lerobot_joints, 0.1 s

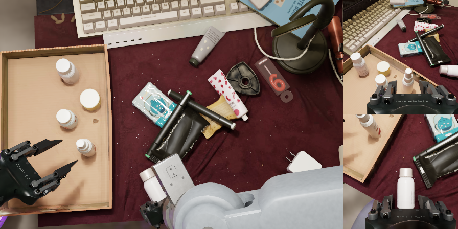R joints -7 62 -76 116 125 -17 64, 273 27 23, 14 22 -97, 44 -89 -14, 50. L joints 29 -4 52 -121 -55 12 8, 356 180 103, 41 -57 -71, -82 -58 0, 43. Camera 249 7 1000, 18 -1 -98, -6 -100 0
{"right_j1.pos": -6.5, "right_j2.pos": 61.6, "right_j3.pos": -76.0, "right_j4.pos": 116.3, "right_j5.pos": 124.7, "right_j6.pos": -16.6, "right_j7.pos": 64.4, "right_grip.pos": 49, "left_j1.pos": 29.1, "left_j2.pos": -4.0, "left_j3.pos": 51.9, "left_j4.pos": -120.6, "left_j5.pos": -54.9, "left_j6.pos": 11.9, "left_j7.pos": 7.7, "left_grip.pos": 42}

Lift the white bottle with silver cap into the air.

{"right_j1.pos": -6.8, "right_j2.pos": 61.8, "right_j3.pos": -76.2, "right_j4.pos": 115.5, "right_j5.pos": 124.3, "right_j6.pos": -16.6, "right_j7.pos": 64.0, "right_grip.pos": 50, "left_j1.pos": 27.4, "left_j2.pos": -1.1, "left_j3.pos": 50.2, "left_j4.pos": -123.9, "left_j5.pos": -56.8, "left_j6.pos": 13.9, "left_j7.pos": 8.9, "left_grip.pos": 42}
